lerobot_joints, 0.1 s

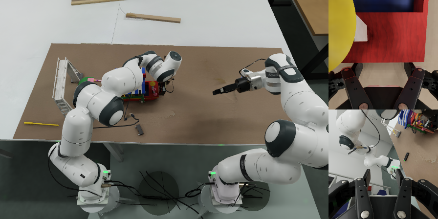R joints 17 -14 -39 -137 54 75 -65, 350 -281 279, -23 96 -18, 43 -7 -90, 52. L joints -39 33 -4 -91 15 114 -141, 531 9 17, 1 25 -97, 100 5 2, 74. Camera -189 -7 1126, 46 -1 -89, 0 -100 2
{"right_j1.pos": 16.6, "right_j2.pos": -14.3, "right_j3.pos": -39.4, "right_j4.pos": -137.1, "right_j5.pos": 54.3, "right_j6.pos": 74.5, "right_j7.pos": -65.3, "right_grip.pos": 59, "left_j1.pos": -38.7, "left_j2.pos": 33.0, "left_j3.pos": -4.0, "left_j4.pos": -91.0, "left_j5.pos": 15.1, "left_j6.pos": 114.5, "left_j7.pos": -141.1, "left_grip.pos": 84}

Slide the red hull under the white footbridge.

{"right_j1.pos": 16.6, "right_j2.pos": -14.3, "right_j3.pos": -39.4, "right_j4.pos": -137.1, "right_j5.pos": 54.3, "right_j6.pos": 74.5, "right_j7.pos": -65.3, "right_grip.pos": 59, "left_j1.pos": -35.9, "left_j2.pos": 26.3, "left_j3.pos": -3.2, "left_j4.pos": -100.8, "left_j5.pos": 14.7, "left_j6.pos": 117.3, "left_j7.pos": -138.8, "left_grip.pos": 84}
